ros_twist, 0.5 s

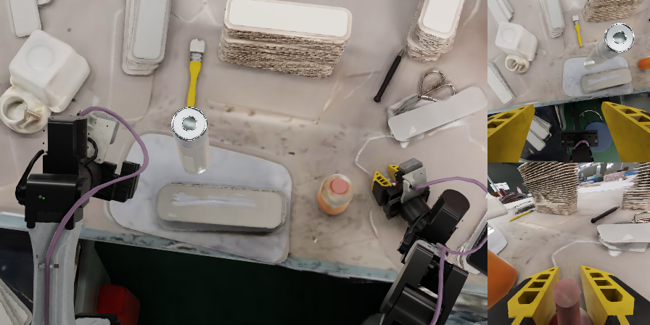R 487 -228 20, 69 66 -31, 66 -74 -12, 29. L 277 281 297, 47 2 -88, 2 -100 -2, 94. Camera -16 -40 1476, 29 7 -95, 26 -96 1

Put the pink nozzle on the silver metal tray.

right_twist: {linear: {x: -0.043, y: -0.012, z: 0.002}, angular: {x: 0.05, y: -0.09, z: 0.02}}
right_gripper: {position: 0.000}
left_twist: {linear: {x: 0.000, y: 0.000, z: 0.000}, angular: {x: 0.00, y: 0.00, z: 0.00}}
left_gripper: {position: 0.094}
